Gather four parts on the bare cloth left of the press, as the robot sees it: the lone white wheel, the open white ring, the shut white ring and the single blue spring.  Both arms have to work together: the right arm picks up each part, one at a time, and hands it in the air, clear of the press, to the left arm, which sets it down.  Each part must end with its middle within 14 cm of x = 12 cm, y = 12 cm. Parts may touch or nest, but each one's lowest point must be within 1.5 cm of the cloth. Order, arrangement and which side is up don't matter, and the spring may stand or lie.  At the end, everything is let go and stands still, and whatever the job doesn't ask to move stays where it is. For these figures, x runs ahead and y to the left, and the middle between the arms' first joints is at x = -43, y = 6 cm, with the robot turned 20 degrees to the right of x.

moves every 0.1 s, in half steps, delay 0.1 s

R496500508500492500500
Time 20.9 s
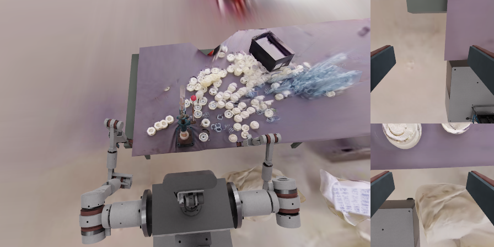C562 R593812376498595532600500505078e615803300 L393813374501600499600499505078e390792312

R497502511497486499500 L500498506
R489500524495472497500 L500498506
R480498538495458497500 L499498503
R479496546495450497500
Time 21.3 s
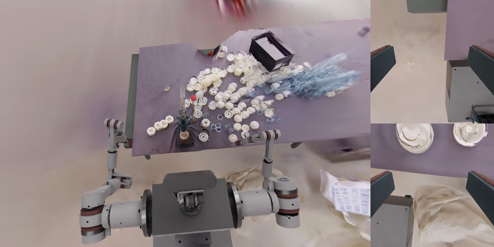C562 R590811380493595530597500524078e616801305 L393813374501600499600499505078e390792312

R478496549494448495500
R476500551495448497500
R478502551495448497500
R485518538495458497500
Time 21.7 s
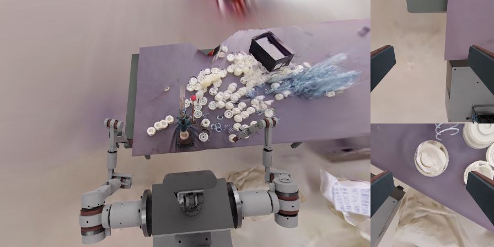C562 R583810391484596521579500562078e619796317 L393813374501600499600499505078e390792312

R487532531497468497500
R497532516497484497500
R504526501
R505518496
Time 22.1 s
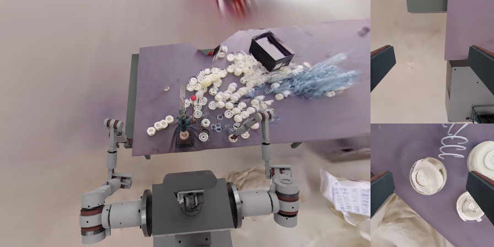C562 R580815397481597517564499577078e620793322 L393813374501600499600499505078e390792312

R505508496
R506504498
R506504498
R505504496
hold
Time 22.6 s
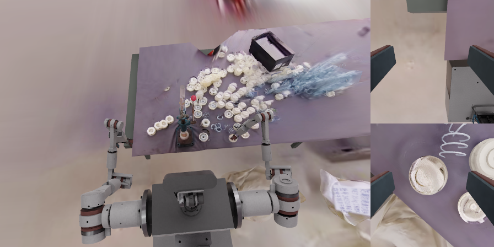C562 R580816397481597516564500576078e620793321 L393813374501600499600499505078e390792312

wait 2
R497514499
R493530498
R494544495
R496550495
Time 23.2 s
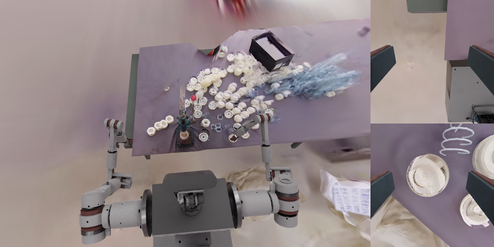C562 R580821397482597517565499576078e621794319 L393813374501600499600499505078e390792312

R499540496
R501530497
R501516497500500500460
R501506497500500500460
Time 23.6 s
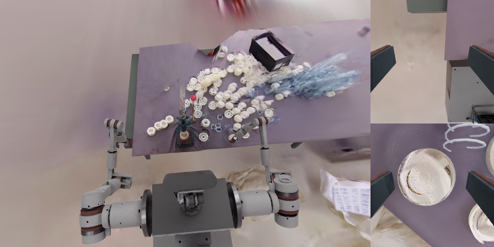C562 R580828396482597516565499576073e621796315 L393813374501600499600499505078e390792312

R500502500500500500460
R499502498500500500460
R500500500500500500460
R500500500500500500460
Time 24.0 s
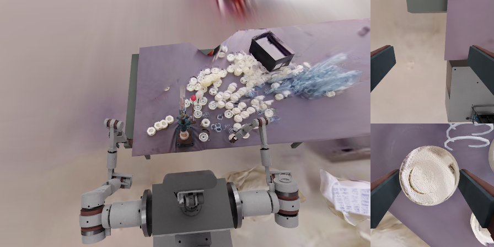C562 R580829396482597517565499576062e621797314 L393813374501600499600499505078e390792312

hold
R500482500 L505498503499500496500
R500464500 L511496501499502492500
R479432492504498507490 L523488501498504482500
R457408484509496514490 L533484504496504474500
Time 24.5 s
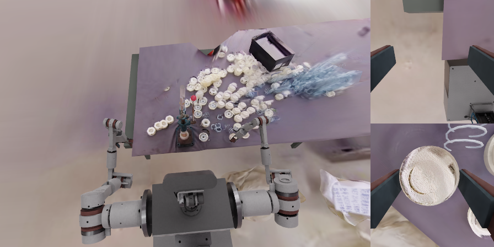C562 R580824396481597517565499576062e620796315 L395813374506600498600494504078e391791313

R422430472517494526490 L544478507495506466500
R392456458522492537490 L554472506493508458500
R384470446521490540490 L557470509494508454500
R384476444520490538490 L560468510493510452500
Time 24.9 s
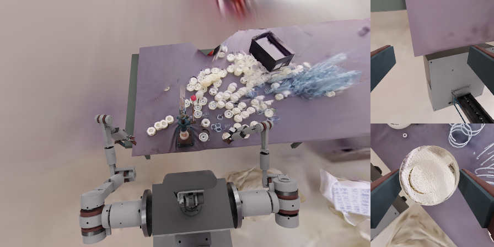C562 R561810389460587527560503580062e614800308 L405808375534594493594466500078e397788318

R383478443520490538490 L559468509494510454500
R385478440520490538490 L559468507494508454500
R383480443520490538490 L561468506493508452500
R382480445521490540490 L561468508493510452500
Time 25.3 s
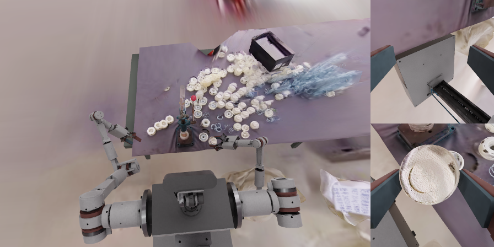C562 R536803378434566537552504585062e604807285 L418801377564575485576435496078e403784324

R381480448519490540490 L561468506491510452500
R377478457518492538490 L559468507491508452500
R375478468518492538490 L559468507493510452500
R373476475519490540490 L558468505493510452500
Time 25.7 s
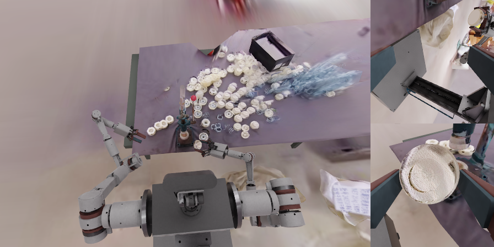C562 R510796370416536541545503589062e591808261 L431794378585546475546412496078e408780328

R372478486516492539490 L563472499492510454500
R370476501516494539490 L566476496492510456500
R372476513516494537490 L558484492493508464500e516508491
R373474521516494537490e438494536 L553490488495506470500e514514485
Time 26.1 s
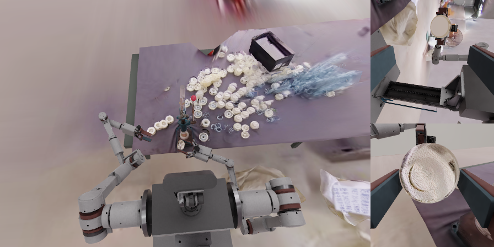C562 R482791369408503539539501592062e576805254 L445787378594513467514401498078e413778330

R388478525514496531490e449496550 L536498487496504480500
R403482524510496526490 L522502491496502489500
R435488520505496517490 L511500496
R461492515503498510490e491502537
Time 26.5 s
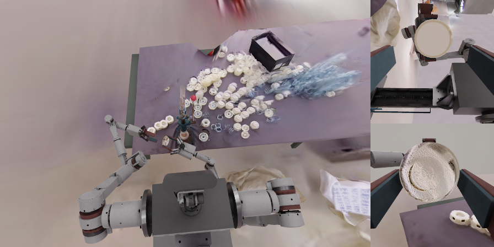C562 R460786374409479535536500593062e564804262 L451786376594500465501400500078e415779328

R483496507e509506520
R496500499 Le490506495
Le490506495
hold
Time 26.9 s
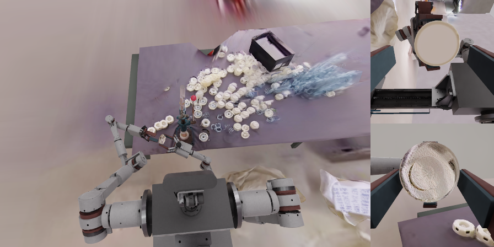C562 R456785375409476534535500593062e562804266 L453786376594499465499400500078e415780328

hold
hold
hold
L510496497
L522490495
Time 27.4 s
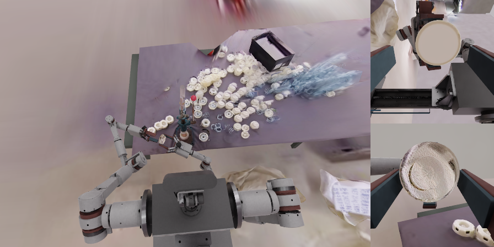C562 R456785375409476534536500593062e562804266 L452786376594500465500400500078e416780327

L531490492
L537494490
L529498491e507518481
L518500492e494520481
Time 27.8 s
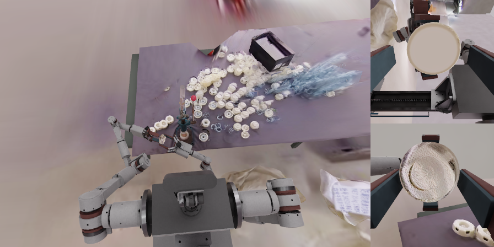C562 R456785375409476534536500593062e562804266 L459784375594499465499400500078e420781325

L510502493501502502460
L503500497500500500460
L502500499500500500460
L502500499500500500460e490506495
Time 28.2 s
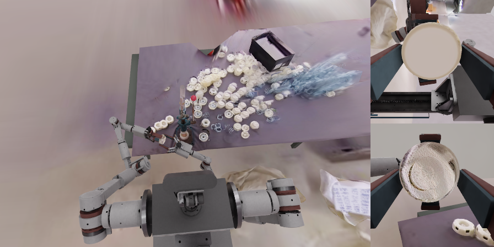C562 R456785375409476534536500593062e562804266 L461784374594500465500400500062e420784323

L500500500500500500460e488506495
L497502499500500500460
hold
hold
